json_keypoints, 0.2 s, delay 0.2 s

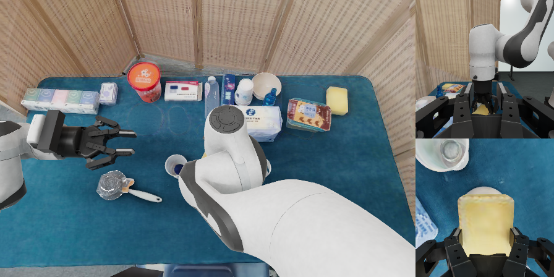R 458 4 106, 0 0 -100, -94 35 0, 60. L 424 230 311, 11 -99 0, -99 -11 0, 34. Camera 249 16 858, 36 4 -93, 13 -99 1
{"right": {"points": [458.0, 4.0, 225.6, 495.0, -9.9, 105.5, 420.1, 18.2, 105.8]}, "left": {"points": [410.8, 349.5, 310.5, 396.9, 227.3, 311.1, 451.0, 233.2, 311.0]}}

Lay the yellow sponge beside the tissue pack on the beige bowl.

{"right": {"points": [457.5, 2.9, 216.1, 494.2, -11.2, 95.8, 419.3, 16.8, 96.3]}, "left": {"points": [410.6, 349.6, 310.5, 396.7, 227.3, 311.1, 450.8, 233.3, 311.0]}}
